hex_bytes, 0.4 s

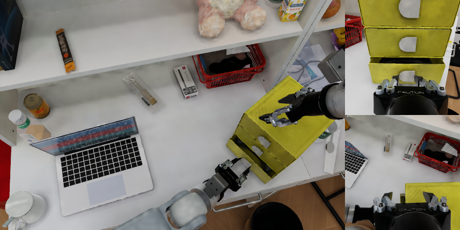R 248 607 329, -33 87 37, 76 1 64, 74. L 238 880 274, 67 47 57, 65 0 -76, 38. Camera 922, 0 89 46, 100 0 0

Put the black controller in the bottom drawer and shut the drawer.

81C83E7EE7FE8008003EC84E80288D800800800FFF
